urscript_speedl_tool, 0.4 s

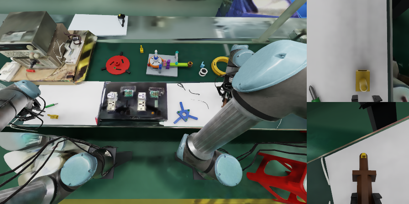R 470 691 294, 2 74 -67, -91 29 29, 20. L -668 658 197, 0 100 0, -3 0 -100, 20. Camera 753, 0 93 38, 100 0 0

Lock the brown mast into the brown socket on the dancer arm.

speedl(in_tool([-0.064, 0.080, -0.175, 0.22, -0.53, 0.79]), a=5) # right
rq_move(254) # right
speedl(in_tool([0.000, 0.000, 0.000, 0.00, 0.00, 0.00]), a=5) # left
rq_move(197) # left
